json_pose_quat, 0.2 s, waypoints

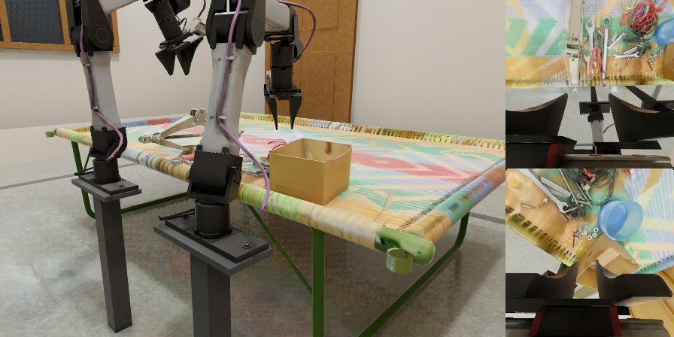R 345 -97 160, 17 13 -98, 76 -65 4, 36. L 273 271 300, 46 -2 -89, -2 -100 1, 87. Camera -369 -711 283, 68 69 -25, 71 -70 0
{"right": {"position": [0.345, -0.097, 0.160], "rotation": [0.024, -0.902, -0.419, -0.104], "gripper": 0.036}, "left": {"position": [0.273, 0.271, 0.300], "rotation": [0.008, 0.972, -0.009, 0.236], "gripper": 0.087}}

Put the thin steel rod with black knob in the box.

{"right": {"position": [0.375, -0.053, 0.110], "rotation": [0.005, -0.816, -0.569, -0.100]}}
